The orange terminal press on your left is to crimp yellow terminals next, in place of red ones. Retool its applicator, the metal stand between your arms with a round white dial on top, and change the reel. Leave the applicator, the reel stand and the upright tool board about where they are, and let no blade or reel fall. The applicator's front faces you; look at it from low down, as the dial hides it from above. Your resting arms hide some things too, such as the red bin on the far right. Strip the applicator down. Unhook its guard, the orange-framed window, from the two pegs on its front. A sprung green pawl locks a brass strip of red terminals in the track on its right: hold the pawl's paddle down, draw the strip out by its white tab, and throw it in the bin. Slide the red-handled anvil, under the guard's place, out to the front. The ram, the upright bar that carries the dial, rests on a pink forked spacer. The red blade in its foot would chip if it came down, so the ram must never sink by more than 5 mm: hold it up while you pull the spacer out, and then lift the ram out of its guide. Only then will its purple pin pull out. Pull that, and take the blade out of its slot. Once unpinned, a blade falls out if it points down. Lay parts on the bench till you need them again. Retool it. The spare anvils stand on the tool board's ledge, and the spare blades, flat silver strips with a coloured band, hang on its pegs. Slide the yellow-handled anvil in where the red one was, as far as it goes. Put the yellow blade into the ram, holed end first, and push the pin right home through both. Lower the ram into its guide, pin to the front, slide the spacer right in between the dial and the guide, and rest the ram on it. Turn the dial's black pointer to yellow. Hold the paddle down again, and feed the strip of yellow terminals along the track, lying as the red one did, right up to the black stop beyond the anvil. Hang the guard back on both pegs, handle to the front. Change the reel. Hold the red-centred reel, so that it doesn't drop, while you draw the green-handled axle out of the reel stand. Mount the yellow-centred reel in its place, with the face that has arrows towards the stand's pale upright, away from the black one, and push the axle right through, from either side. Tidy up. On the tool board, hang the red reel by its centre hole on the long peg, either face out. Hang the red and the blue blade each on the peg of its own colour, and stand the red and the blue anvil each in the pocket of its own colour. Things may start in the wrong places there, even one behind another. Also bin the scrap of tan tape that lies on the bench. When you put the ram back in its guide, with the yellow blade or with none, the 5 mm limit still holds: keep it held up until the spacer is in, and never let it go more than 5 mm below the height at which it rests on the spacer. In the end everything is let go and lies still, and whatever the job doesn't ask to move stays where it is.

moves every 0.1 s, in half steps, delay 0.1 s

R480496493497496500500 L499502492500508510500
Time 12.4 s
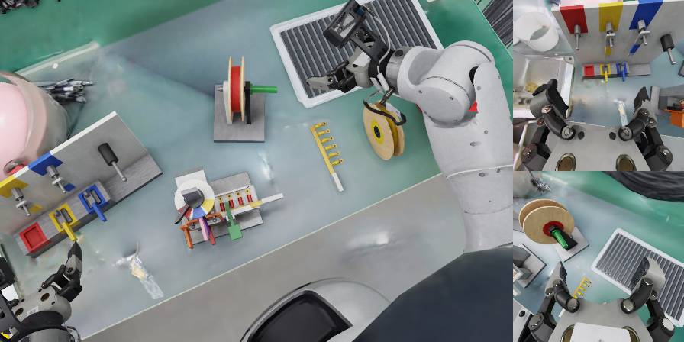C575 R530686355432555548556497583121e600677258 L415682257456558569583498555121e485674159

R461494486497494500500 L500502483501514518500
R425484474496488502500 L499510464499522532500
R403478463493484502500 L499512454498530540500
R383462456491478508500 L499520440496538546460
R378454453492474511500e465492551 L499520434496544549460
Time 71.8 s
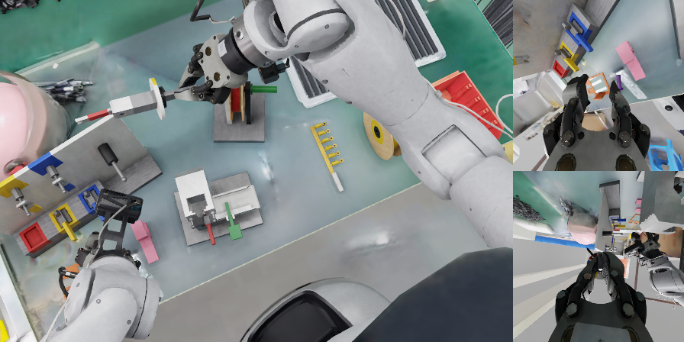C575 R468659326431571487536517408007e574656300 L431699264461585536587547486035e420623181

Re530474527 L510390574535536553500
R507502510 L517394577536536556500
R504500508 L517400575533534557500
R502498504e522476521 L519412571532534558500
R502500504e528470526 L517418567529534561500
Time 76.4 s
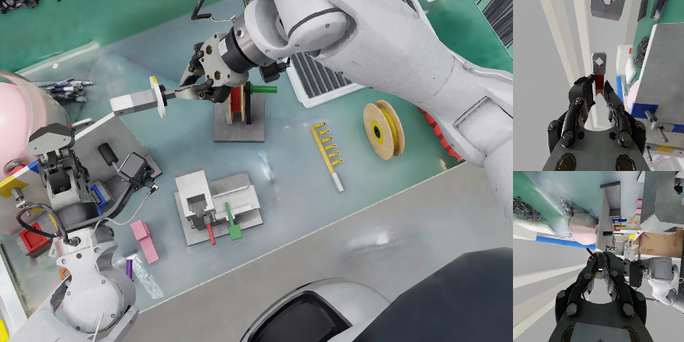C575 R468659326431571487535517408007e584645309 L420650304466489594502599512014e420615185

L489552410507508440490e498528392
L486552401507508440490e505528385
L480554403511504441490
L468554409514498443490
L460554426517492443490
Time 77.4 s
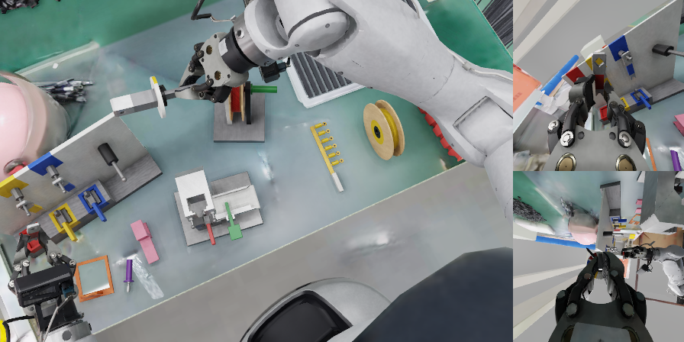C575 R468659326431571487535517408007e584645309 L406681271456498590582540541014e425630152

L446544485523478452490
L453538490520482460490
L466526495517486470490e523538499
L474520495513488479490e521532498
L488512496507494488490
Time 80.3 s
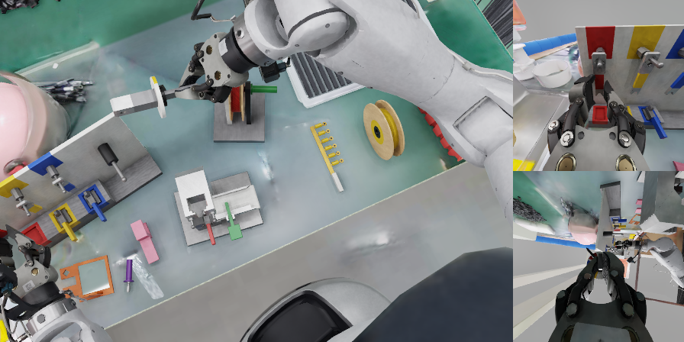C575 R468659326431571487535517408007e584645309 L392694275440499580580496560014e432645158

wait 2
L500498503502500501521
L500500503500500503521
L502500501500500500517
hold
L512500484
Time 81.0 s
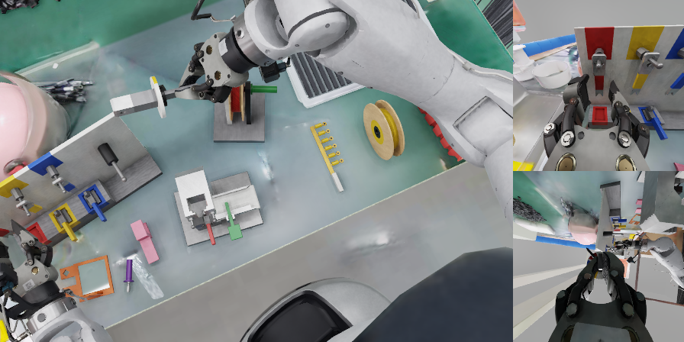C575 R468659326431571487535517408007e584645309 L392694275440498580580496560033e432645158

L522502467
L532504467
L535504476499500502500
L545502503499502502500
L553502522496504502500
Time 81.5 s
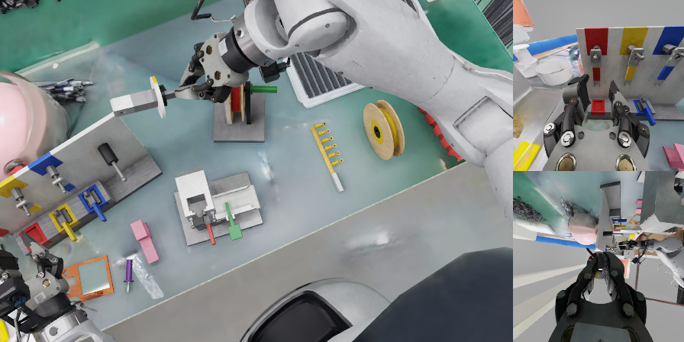C575 R468659326431571487535517408007e584645309 L398693270440498580580497560033e433644154

L552504534497506500500
L543504532497504500500
L531504533498500496500
L527500535501498496500e516526519
L515496523e514520511
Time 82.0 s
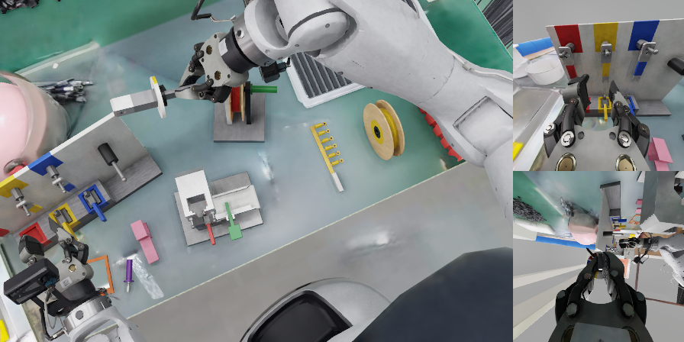C575 R468659326431571487535517408007e584645309 L407694277442500581581498558033e434647158

L504502505
L497504498
hold
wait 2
L492502511500500497500
L482502524
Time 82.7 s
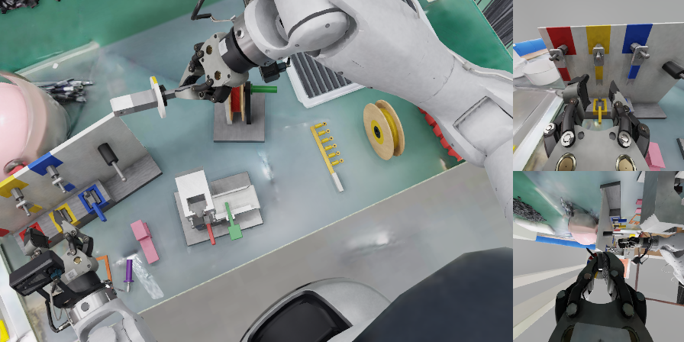C575 R468659326431571487535517408007e584645309 L409694279441500581581497559033e435650160

L476496532
L476494532
L487496521500500500467
L496496509500500500467
L500498503500500500479
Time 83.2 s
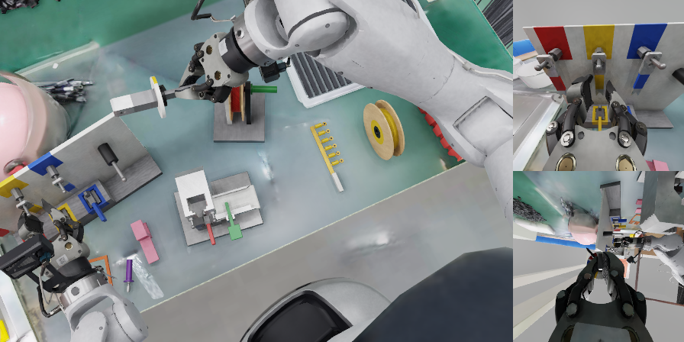C575 R468659326431571487535517408007e584645309 L404694285441501581581497559017e435650164

L500500500500500500487
L500496500500500500487
L500492500500500500487
L500492500
L500494500e505504494
Le505504494
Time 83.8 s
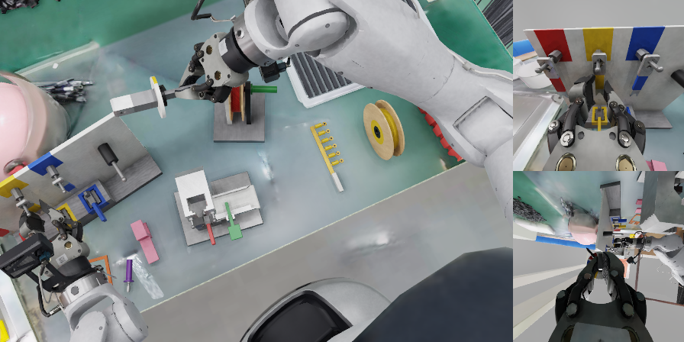C575 R468659326431571487535517408007e584645309 L404693285441501581581497559014e435650164

hold
hold
hold
hold
hold
hold
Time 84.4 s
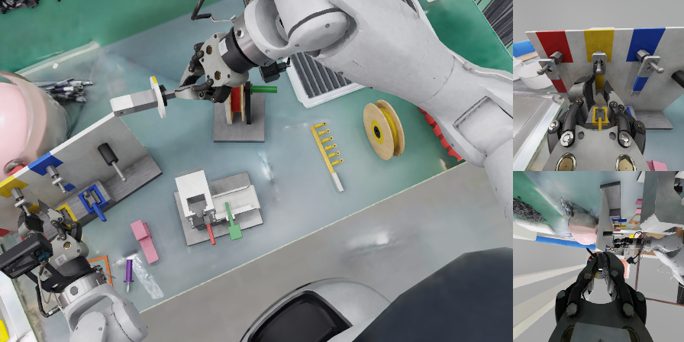C575 R468659326431571487535517408007e584645309 L404693285441501581581497559014e435651164

hold
L504500495
L507500490
L507500488
L505498486
L504498488500498500490
L504498488
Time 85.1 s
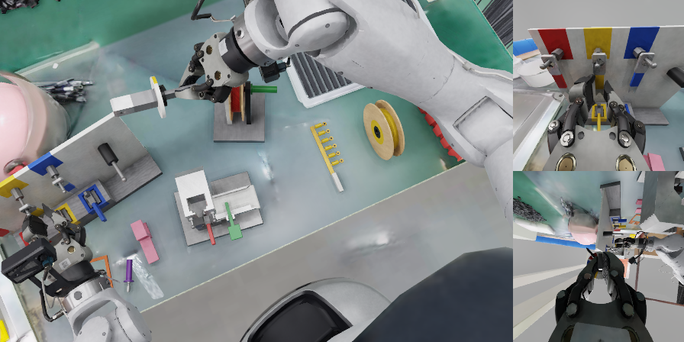C575 R468659326431571487535517408007e584645309 L406693283441501581581496559014e436650162

L505500486
L505498486
L505498486
L507500488
L503500492e507504488
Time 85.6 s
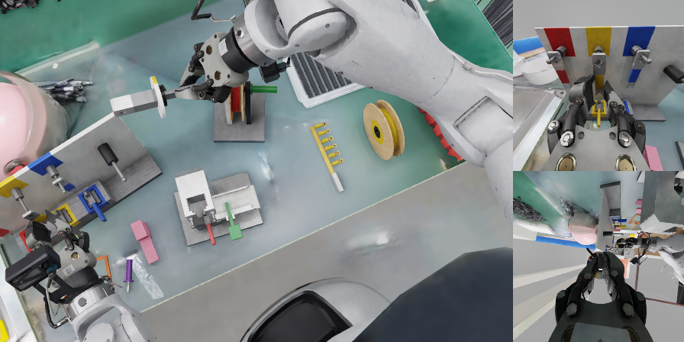C575 R468659326431571487535517408007e584645309 L408693281441501580580496559014e436650160

L499500494e507504490
L497500498
hold
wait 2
L511500486
L520498473499502502490
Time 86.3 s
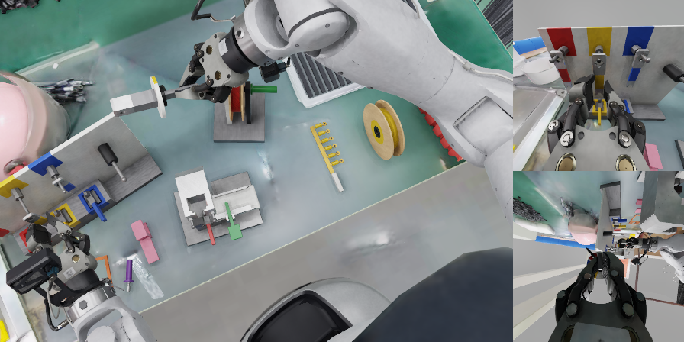C575 R468659326431571487535517408007e584645309 L409693279441501580580496559014e436650158

L525490469495506514490
L525482473491512526490
L529466487486520539490
L530450497483524550490e473454480
L529434511484526558490e471452486
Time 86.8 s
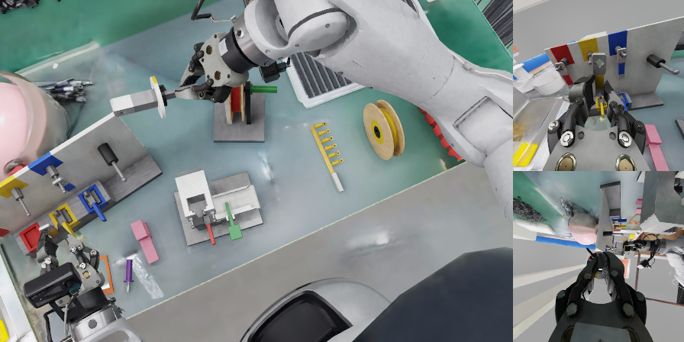C575 R468659326431571487535517408007e584645309 L414687275450496587585518550014e433644153

L527430517482526561490
L523426532481522566490
L523426539481520566490
L524428552481514566490e481468516
L518430556483508567490e485480521
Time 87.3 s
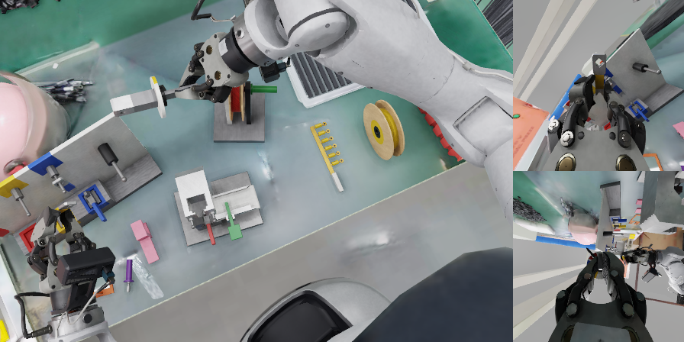C575 R468659326431571487535517408007e584645309 L419668282474491596567570525014e426632155

L517434567486500567490
L519438576485496568490
L523452579488490563490
L520458577492484561490
L517478567493484550490
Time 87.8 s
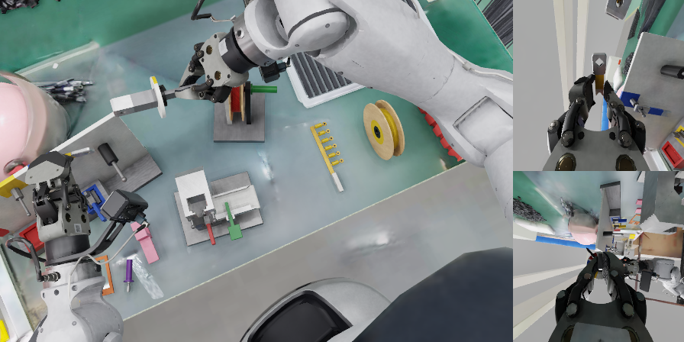C575 R468659326431571487535517408007e584645309 L422651299475491596514598513014e423631166

L513482557496484542490
L508492543497486530490
L508494533497490520490
L503498517499494512490
L501500506e506510505
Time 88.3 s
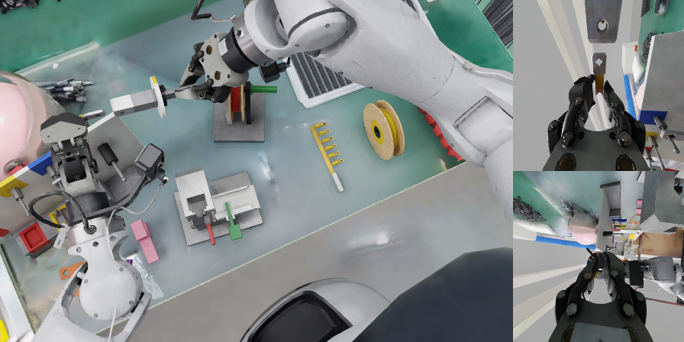C575 R468659326431571487535517408007e584645309 L425646309467486593484598509014e424634181

Le504508498
hold
hold
hold
L505504504502506501490
L510506507503514502490
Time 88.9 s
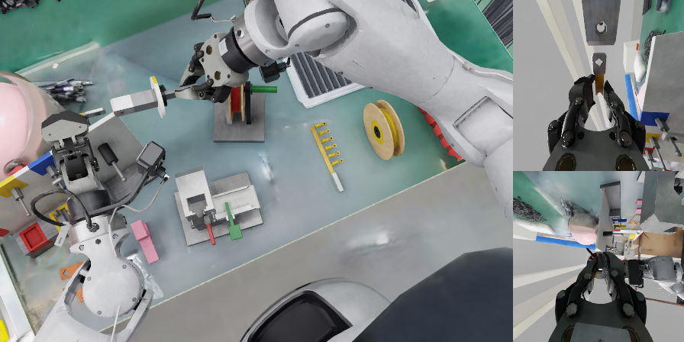C575 R468659326431571487535517408007e584645309 L425646310467485593482598509014e425635182

L505508504502510501490
L498506499
hold
L506502502
L510504503
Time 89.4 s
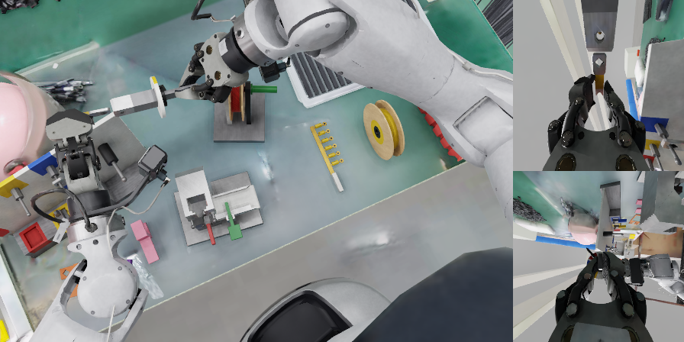C575 R468659326431571487535517408007e584645309 L427646311472484595482598512014e425635182

L512504504
L510506503
L515506503
L519508504
L521506505
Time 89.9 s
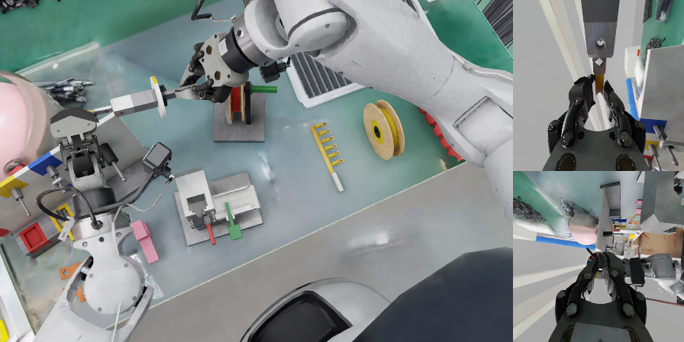C575 R468659326431571487535517408007e584645309 L428647312471484594482598511014e426636183

L519504504
L516504505
L518504506
L516504505
L513502502
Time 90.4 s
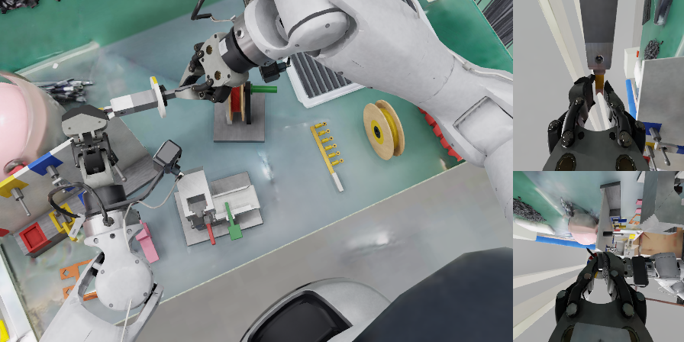C575 R468659326431571487535517408007e584645309 L431647313471484594482598511014e427637185

L510502500
L510502500
L509502502
L509502502
L509502502
L510502500
L508502499
L507502500
L507502500
L507502500
L507502500
L507502500
L507502500
L507502500
L507502500500502500521
L507500500500502500521
L503500500500500500517
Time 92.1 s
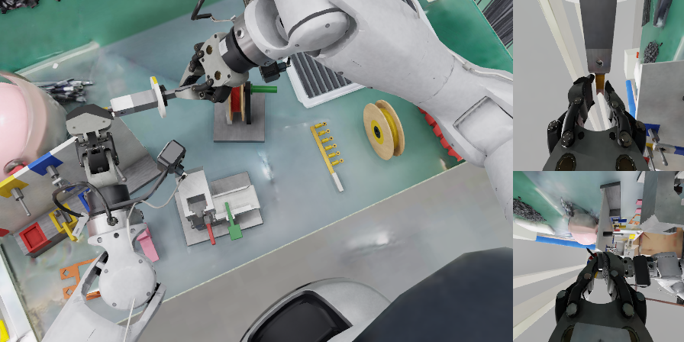C575 R468659326431571487535517408007e584645309 L433648313473484595482598511023e427637185

L491498498
L495502479
L502506460
L501514448496494495500
L499514447493492490500
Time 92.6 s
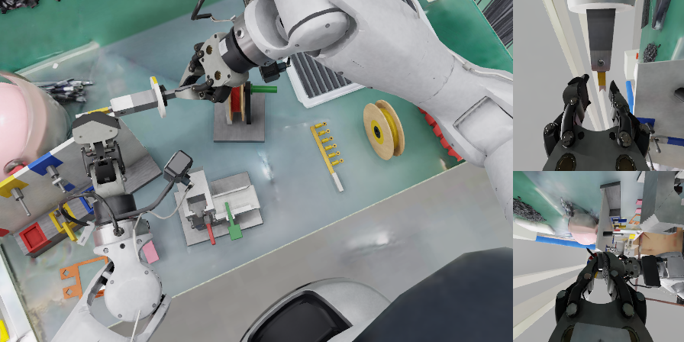C575 R468659326431571487535517408007e584645309 L436649309473484595483598511033e426637182

L492526447483486473500
L485540447475480459500
L480548443468476449500
L475558439464474444500
L471564434464470444500
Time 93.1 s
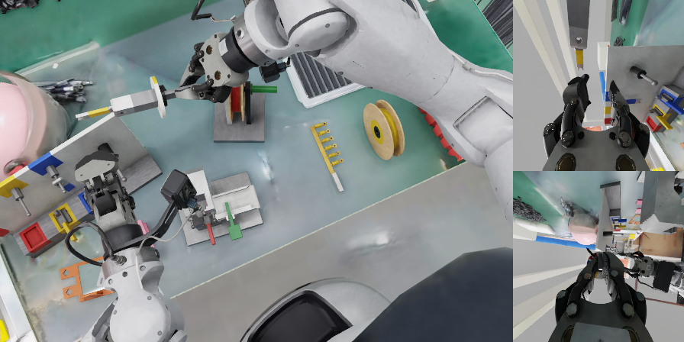C575 R468659326431571487535517408007e584645309 L435661295460516590516598489033e426637174

L471572431463468446500e507512473
L472580427463466446500e509516474
L471586424463462446500
L471592421462460447500
L473596423464458448500
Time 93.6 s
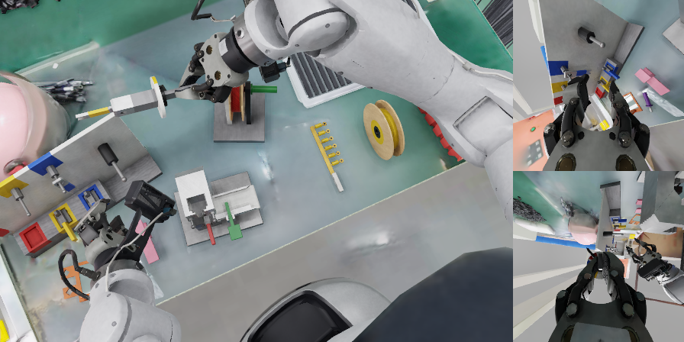C575 R468659326431571487535517408007e584645309 L432685275459566563567569472033e427640169

L479596427464456451500
L485594432463454453500
L496582452462456454500
L499574467460456456500
L504554488464462464500
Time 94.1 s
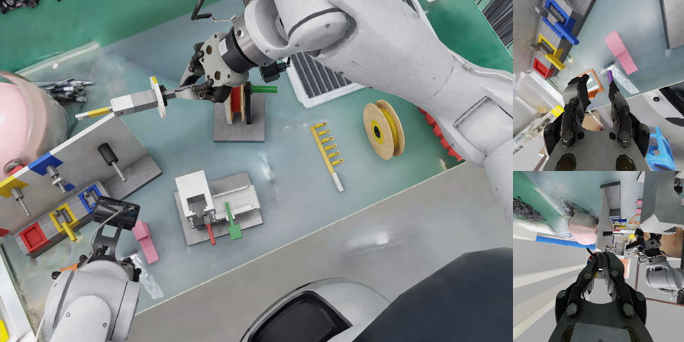C575 R468659326431571487535517408007e584645309 L434708257479595523596524487033e429644172

L504538498468468469500e502492568
L504522505477476478500e493478557
L492512504481484489500
L494506501489492494500
L496500499
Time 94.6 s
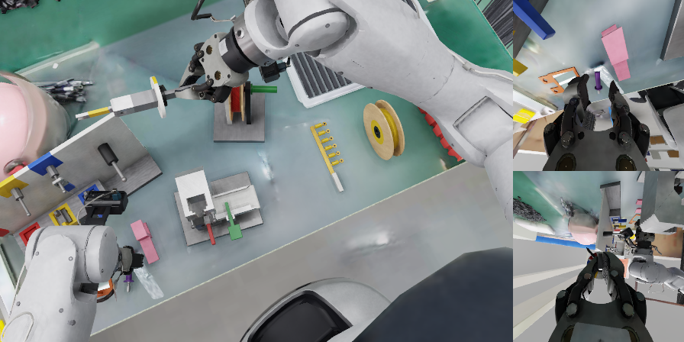C575 R468659326431571487535517408007e584645309 L437715257498600499600502505033e431644185

L495498496
L495498496
L495498496
L495498496
L494498498
L496500499
hold
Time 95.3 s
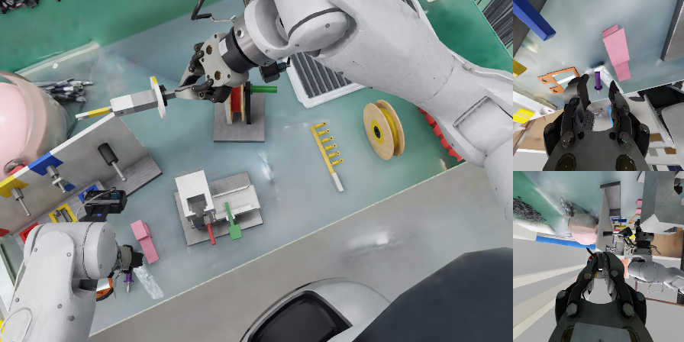C575 R468659326431571487535517408007e584645309 L437716256499600498600502506033e431644186

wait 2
L497518498500496500500
L494536495500494500500
L496548495
L502548497e496492509
L504530498499500502467e490482510
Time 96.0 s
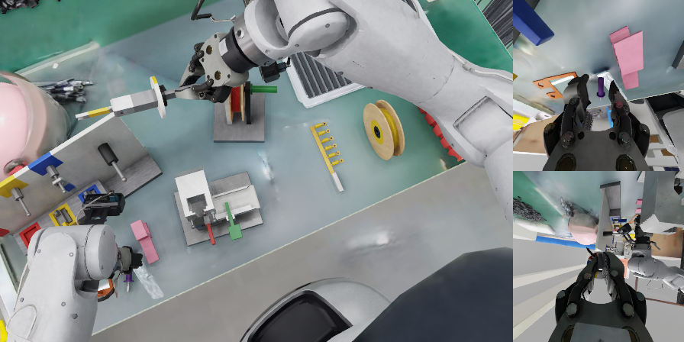C575 R468659326431571487535517408007e584645309 L437722256499600498600501509033e432645186

L495508496498500503467
L495502496499498502479
L497502498500498500491
L498502499500500500491
L498500499500500500491
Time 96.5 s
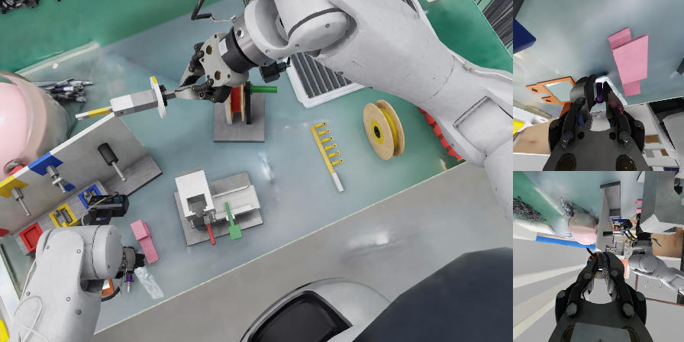C575 R468659326431571487535517408007e585645309 L437724256498600497600502509010e431643187

R499500502510502503494 L498482499
R499498502520504507494 L500462497
R502500501529504511494 L504446495506502502491
R505502504535506513494 L509444492512502501491e470460470
R504504501537506514494 L523432482517508500491e464450451
R504504498539506514494 L528418479522514504491
